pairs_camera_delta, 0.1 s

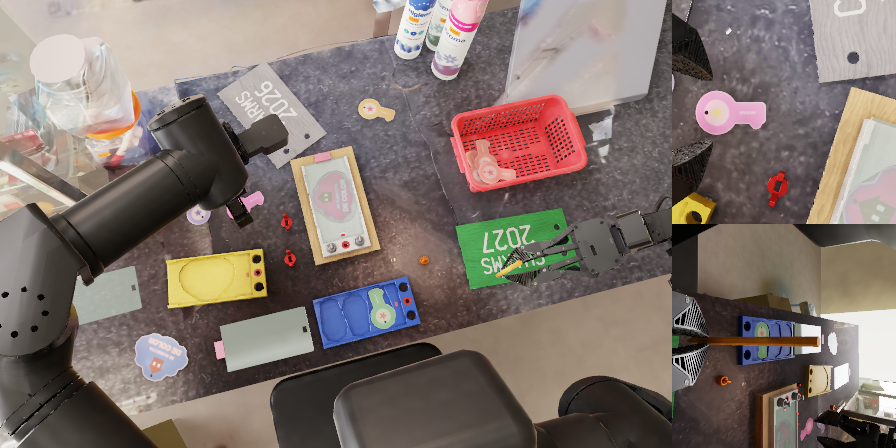R 284 80 835, -85 33 42, -24 -94 25, 6. L -190 -37 947, -1 26 97, 53 82 -22, 57. Camera 931, 0 -26 -97

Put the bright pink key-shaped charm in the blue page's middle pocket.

R: position x=+0 y=+0 z=+0 rotation rx=+0.0 ry=-0.1 rz=-0.1 grip=-6 | L: position x=+1 y=+5 z=+16 rotation rx=-0.1 ry=+0.1 rz=+0.1 grip=+1
